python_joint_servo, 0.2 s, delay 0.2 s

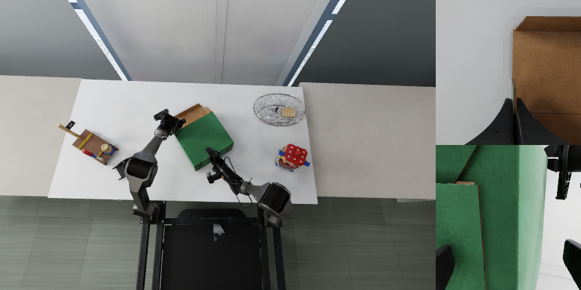R joints 59 103 -31 23 -48 -98, 281 17 115, 73 59 -35, 27 22 94, 99. L joints -17 113 -83 14 55 -59, 420 237 92, 21 17 -96, 57 -82 -2, 3. Camera 0 0 1108, 32 -2 -95, 3 -100 3
right.servo_j([1.028, 1.789, -0.533, 0.398, -0.846, -1.719])
right.gripper.move(0.099)
left.servo_j([-0.299, 1.980, -1.447, 0.236, 0.968, -1.037])
left.gripper.move(0.003)

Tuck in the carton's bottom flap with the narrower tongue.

right.servo_j([1.006, 1.856, -0.606, 0.382, -0.898, -1.700])
left.servo_j([-0.313, 1.992, -1.441, 0.266, 0.972, -1.003])
left.gripper.move(0.000)
